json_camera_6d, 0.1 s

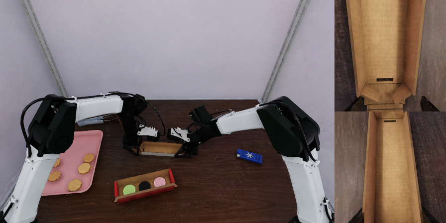R 43 167 814, -68 52 52, 8 -65 76, 58. L -126 154 814, 18 80 58, -6 60 -80, 71. Camera 665, 0 -77 -64
{"right": {"position": [0.043, 0.167, 0.814], "rotation": [-0.732, -0.551, -0.401, 0.075, -0.650, 0.756], "gripper": 0.058}, "left": {"position": [-0.126, 0.154, 0.814], "rotation": [0.981, -0.110, -0.157, -0.061, 0.595, -0.801], "gripper": 0.071}}

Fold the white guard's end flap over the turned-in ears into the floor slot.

{"right": {"position": [0.045, 0.170, 0.817], "rotation": [-0.738, -0.549, -0.393, 0.079, -0.648, 0.758], "gripper": 0.057}, "left": {"position": [-0.142, 0.112, 0.784], "rotation": [0.968, -0.219, -0.127, 0.033, 0.607, -0.794], "gripper": 0.070}}
